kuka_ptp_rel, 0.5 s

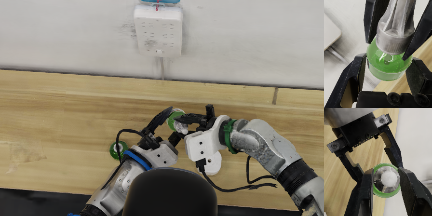R joints -50 -47 54 4 2 -17 34, 273 5 171, 15 83 -53, 75 26 61, 26. L joints -8 12 -23 7 31 -14 4, 293 15 142, 87 -48 -10, -44 -68 -59, 43. Camera 15 7 1175, 28 4 -96, 14 -99 0

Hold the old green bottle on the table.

R: PTP_REL {A1 15.73, A2 2.45, A3 -5.27, A4 -11.30, A5 6.97, A6 13.87, A7 -18.10}
R: GRIP(15.9)
L: PTP_REL {A1 -0.45, A2 0.86, A3 0.16, A4 0.02, A5 -0.13, A6 -0.29, A7 -1.40}
L: GRIP(31.4)
